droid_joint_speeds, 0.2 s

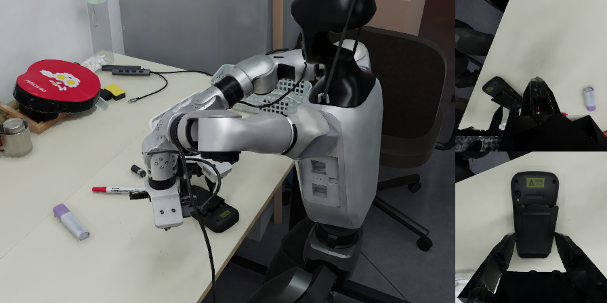R joints -96 4 93 47 15 -12 71, 240 105 37, -18 7 -98, 30 95 1, 60. L joints -128 85 -137 -15 112 -52 36, 226 257 80, 0 -1 -100, 78 62 -1, 0. Camera -245 934 828, 37 -73 -58, -89 -45 0

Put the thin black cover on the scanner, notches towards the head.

[-0.07, -0.04, 0.10, -0.43, -0.12, 0.44, -0.15, 0.41, 0.00, 0.00, 0.00, 0.00, 0.00, 0.00, 0.00, 1.00]
